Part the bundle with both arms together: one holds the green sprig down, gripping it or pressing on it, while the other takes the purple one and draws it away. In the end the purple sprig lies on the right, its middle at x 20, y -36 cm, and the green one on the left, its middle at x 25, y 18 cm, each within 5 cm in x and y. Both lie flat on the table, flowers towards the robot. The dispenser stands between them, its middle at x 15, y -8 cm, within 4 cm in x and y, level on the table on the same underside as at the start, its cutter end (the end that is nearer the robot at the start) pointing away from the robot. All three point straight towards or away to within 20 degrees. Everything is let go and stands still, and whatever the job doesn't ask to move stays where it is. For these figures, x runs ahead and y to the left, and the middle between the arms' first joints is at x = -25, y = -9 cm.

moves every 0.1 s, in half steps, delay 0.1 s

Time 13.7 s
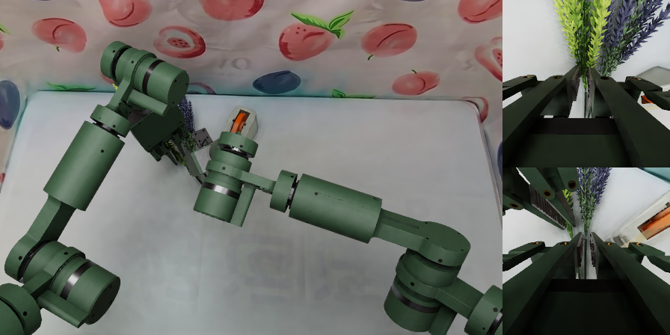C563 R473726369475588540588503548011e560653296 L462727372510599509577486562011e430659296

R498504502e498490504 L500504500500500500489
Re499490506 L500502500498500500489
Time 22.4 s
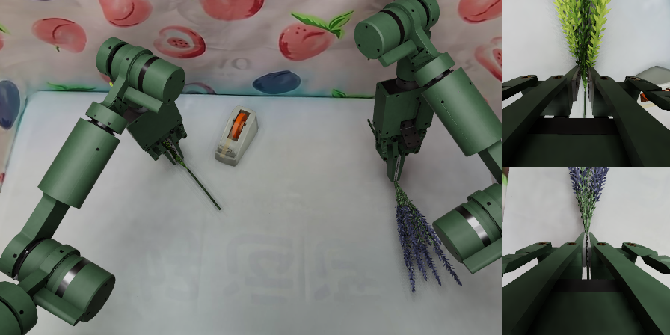C563 R570716355510596472403503477001e590654314 L461725371511599508578487561011e428658297

R499522508 L481490490500532504490
R499522508 L479490490500532502490
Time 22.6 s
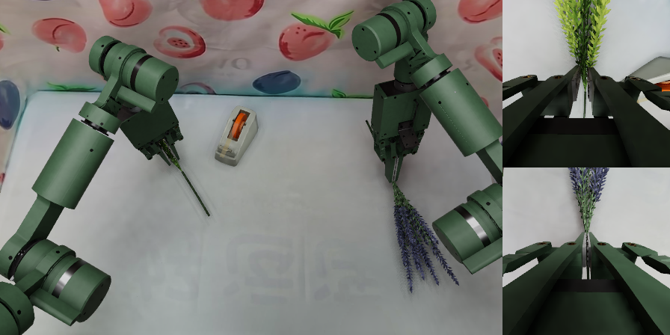C563 R570718356510596472403503477001e590654314 L459723370510599507585487551011e426659297

R499522508 L477492488502532502490
R499522508 L477494488502532504490
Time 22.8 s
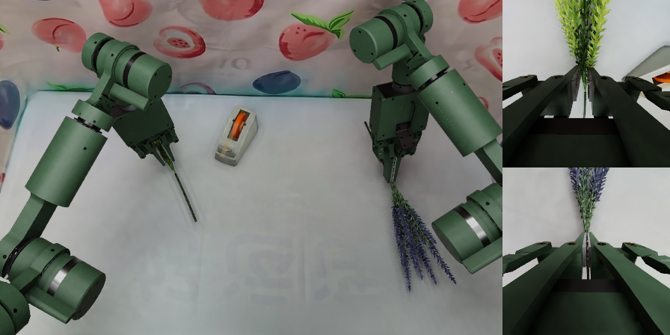C563 R570720356510596472403503477001e589654314 L456722369510599506591488540011e424659297

R499522508 L477496488500532504490
R499522510 L477496490500532502490
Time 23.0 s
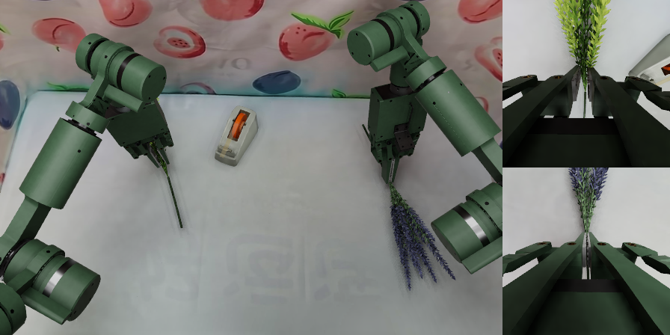C563 R570723357510596472403503477001e589653314 L454722367510599505595489528011e422660297

R499518506 L477496490502532502490
R500514500 L477496488502532504490
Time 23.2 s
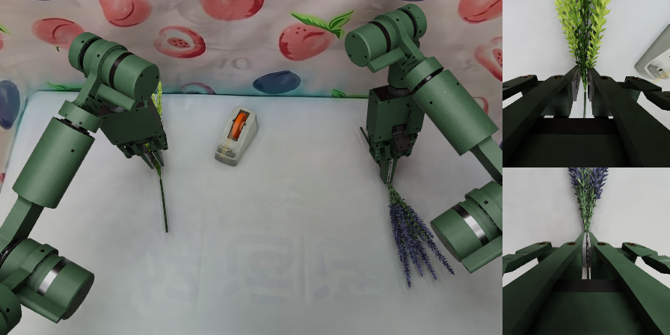C563 R570725358510596472403503477001e588653314 L452721366509599504598490516011e419660298

R500508500500498500514 L477498488500532504490
R500500500500498500509 L477498488500532502490
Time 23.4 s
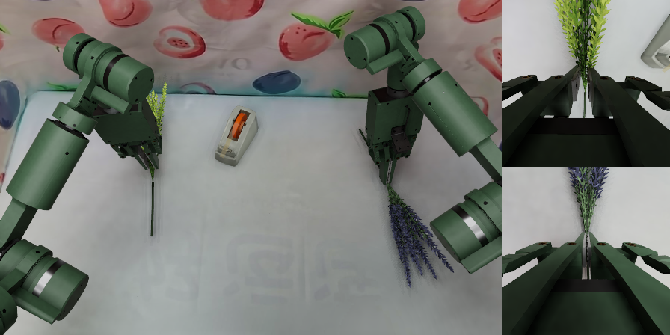C563 R570726358510596472403503476001e588653314 L449721365508600503600492503011e417661298

R500492500500500500522 L475498488502532502490
R500488500500500500515 L475500488502532504490
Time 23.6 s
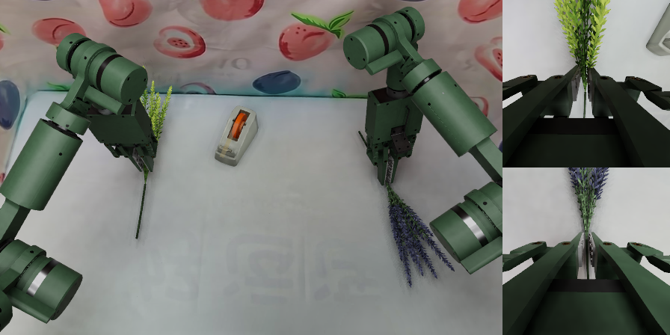C563 R570726358510596472403503476010e588653314 L447720364508600502599492491011e415661298

R500490500500500500511 L477500488500532504490
R500494500 L477500488500532502490
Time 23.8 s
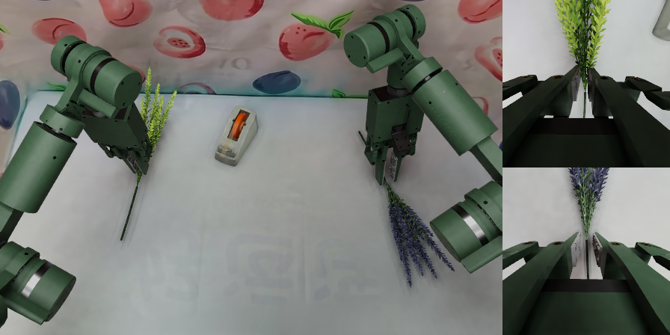C563 R570725358510596472403503475021e588653314 L444720362507600502597494478011e412662297

R500496500502500500500 L477498488502530502490
R500496500504500500500 L475500488502530504490
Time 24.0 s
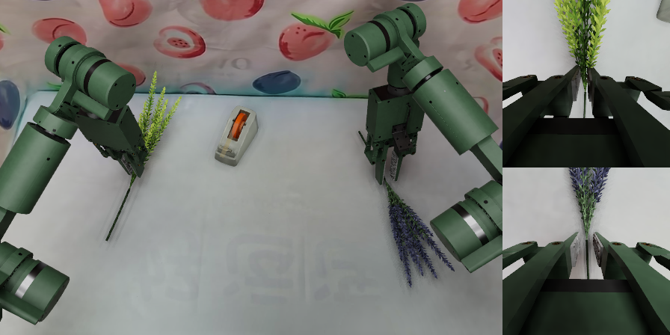C563 R570724358510596472403503475022e588653314 L442720361506600501594495467011e410662297

R500496498 L475500488500532504490
R500496498502500500500 L477500488500532502490
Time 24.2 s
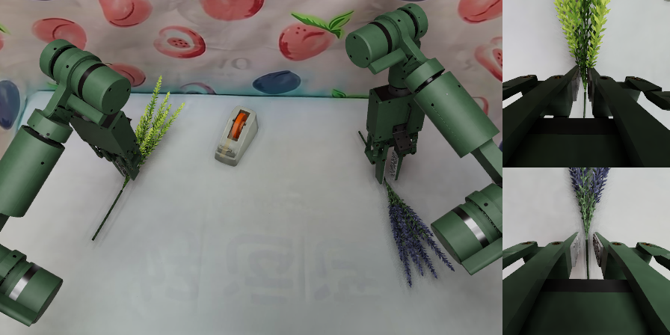C563 R570724358510596474403503475022e589654314 L439720359505600501589496456011e407663297

R500496500 L477500488500532502490
R500496500504500500500 L475500486500532504490
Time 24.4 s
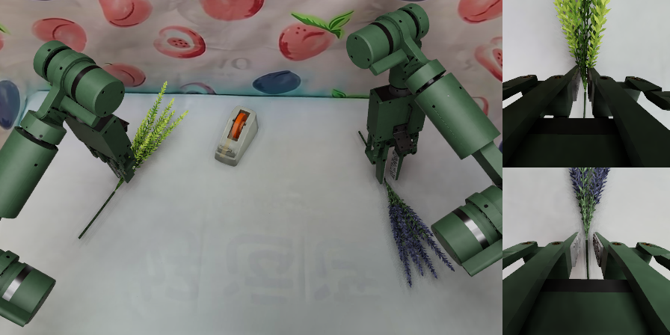C563 R570723358510596474403503475022e589655314 L437720358504600500583497445011e404663297

R500496500 L477500488502532504490
R500498498 L477500488502532502490
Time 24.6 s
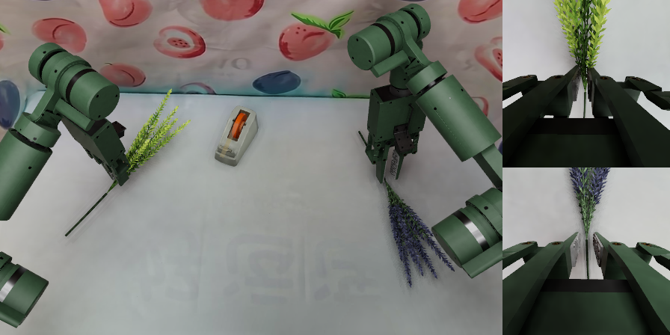C563 R570723358510597476403504475022e590656313 L434720357503600500576498435011e402663296

R500496498502500500500 L475502488500532502490
R500496500 L475502488500532504490
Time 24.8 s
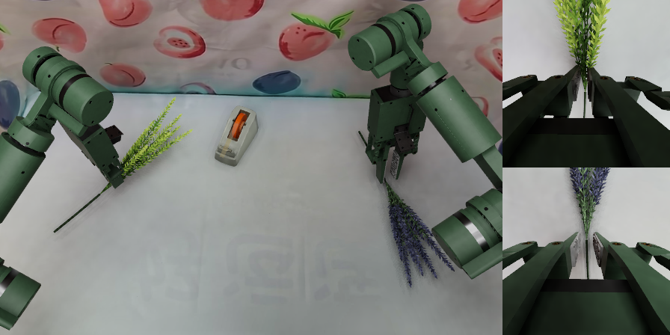C563 R570722358510597476403504475022e590657313 L432720355502600500567499426011e399664296

R500496500502502502500 L487500493502552502490
R500496498504502502500 L496500498500570500490
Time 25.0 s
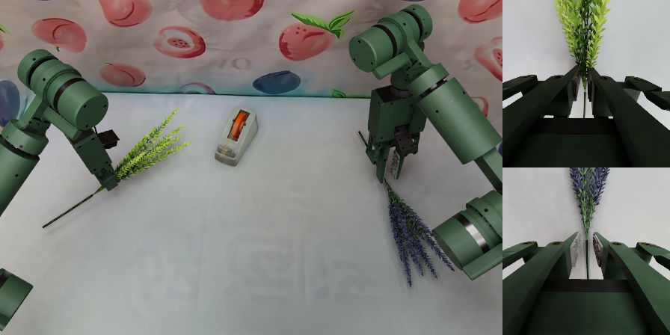C563 R570722358509597477403503475022e590657313 L430720354501600500554500416011e396663295

R502498498 L498500500500582502490
R500496500 L498500502502590502490
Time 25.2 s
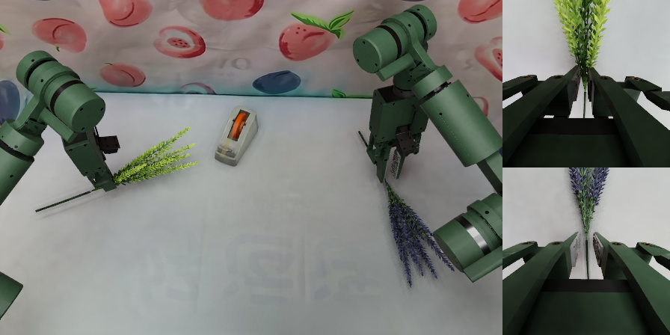C563 R570721358508597478403503476022e591659312 L430720354501600500527500404011e393662296

R500496500502500500500 L498500502500592500490
R500496500 L498500500500592500490
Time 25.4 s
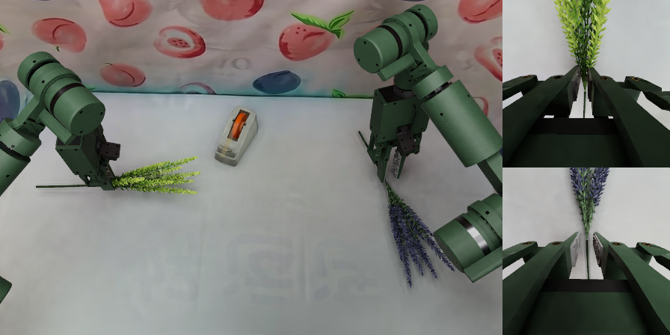C563 R570721358508597479403503476022e591659312 L430720354500600500492500400011e390659296

R500496498502500500500 L496498500500592500490
R500496498504500500500 L496500502500592500490
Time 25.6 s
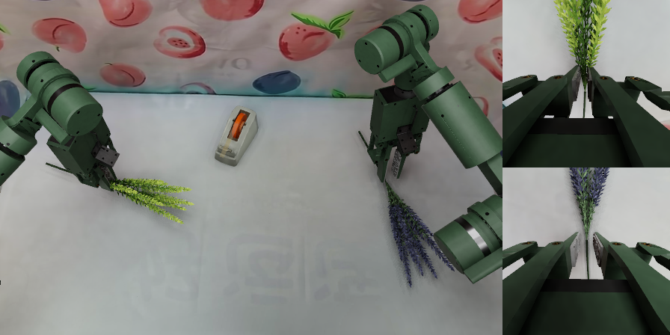C563 R570720358508598479403503476022e591660312 L430720354501600500457500410011e388657297

R500496500 L498500502502582500490e490488503
L498500500502574502490e496494502
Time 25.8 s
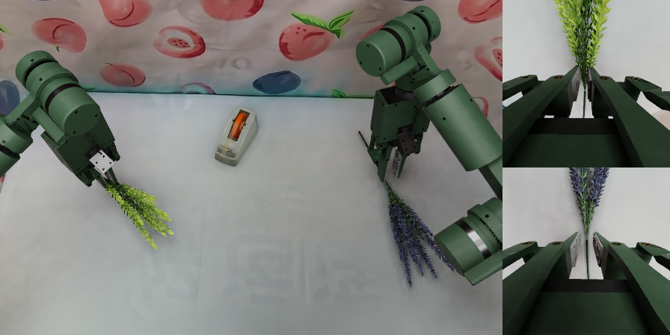C563 R570720358508598481403503476022e592660311 L429720354501600500429500429010e386655298

R500496500502500500506 L500512500500556502490
R500496498504500500506 L500522500500540500490
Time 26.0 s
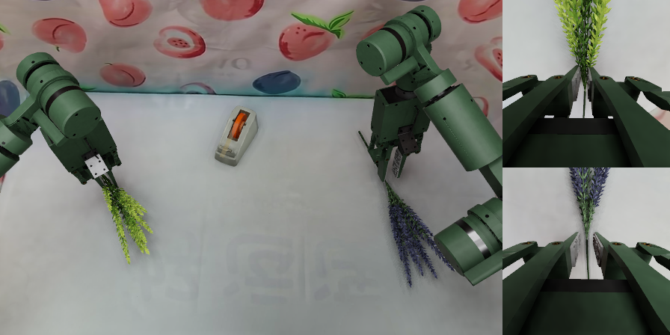C563 R570719358508598481403503476022e592661311 L429720354500600500413500450010e385655298

R500498498502500500505 L500516500500520500490
R500498500 L498518500500518500490
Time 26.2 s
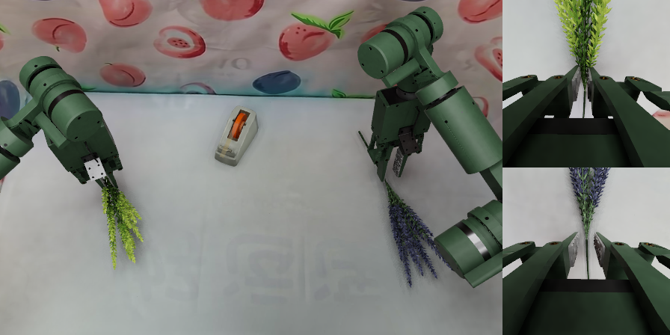C563 R570719358508598482403504475025e592661311 L429722354500600500408500461010e385655297

R500496500502500500500 L500524500500530500490
L498516498498520500490e508518495
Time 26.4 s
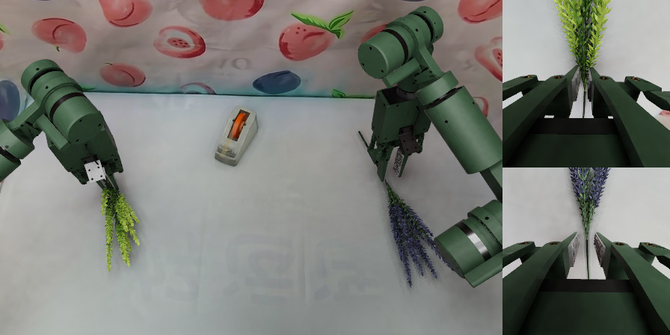C563 R570719358508598483403504475025e592661311 L429724354500600500405500470010e385655297

R500498500502500500505 L500510500e513520493
R500496500502500502505 L504514500
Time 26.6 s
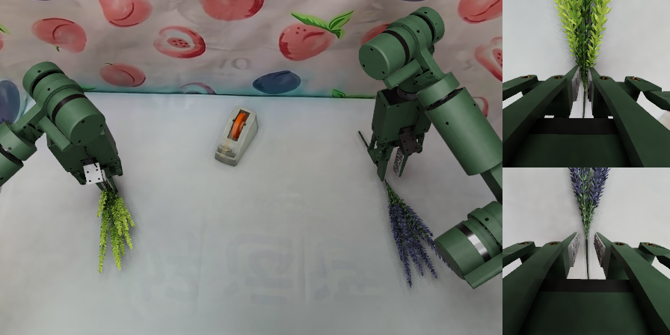C563 R570718358508598484403504475026e592662311 L429726354500600500403500475010e385657297

R502496498502500502505 L500508498500500500520
R502496498 L500502498500500500520
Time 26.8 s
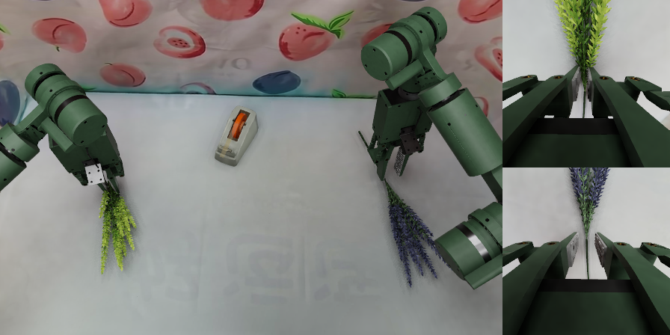C563 R570718358507599484403503475028e593662310 L429727354500600500403500475011e386658296

R500488498504500500511 L500482500500500500533
R500478498508500501510 L500466500500500500520
